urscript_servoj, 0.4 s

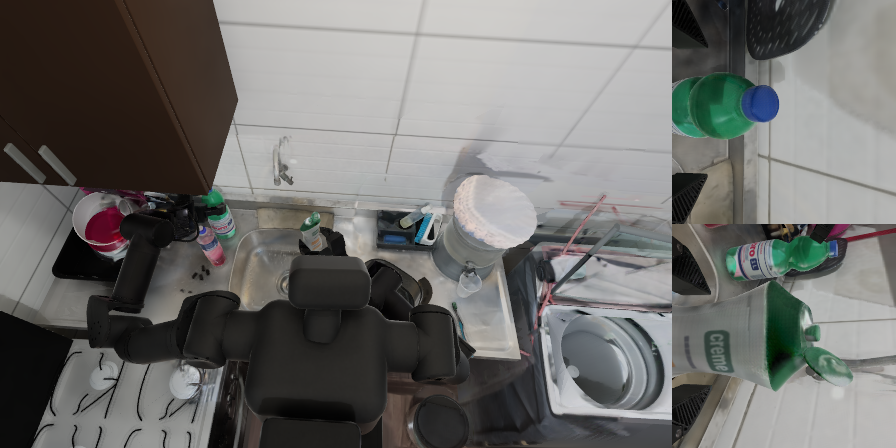R joints -8 -26 42 -126 -28 36 -14, 433 81 345, 72 61 -34, 64 -77 -3, 79. L joints 0 58 18 -113 79 63 23, 512 443 378, 72 1 -69, 0 -100 -1, 103. Camera -188 -29 1452, 52 2 -85, 7 -100 2
servoj([-0.1344, -0.4490, 0.7417, -2.2017, -0.4819, 0.6301, -0.2461]) # right
rq_move(61) # right
servoj([0.0077, 1.0055, 0.3208, -1.9747, 1.3750, 1.0955, 0.4064]) # left
rq_move(0) # left

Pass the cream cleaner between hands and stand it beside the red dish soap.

servoj([-0.1972, -0.4465, 0.8018, -2.1731, -0.4659, 0.6570, -0.1938]) # right
rq_move(162) # right
rq_move(1) # left
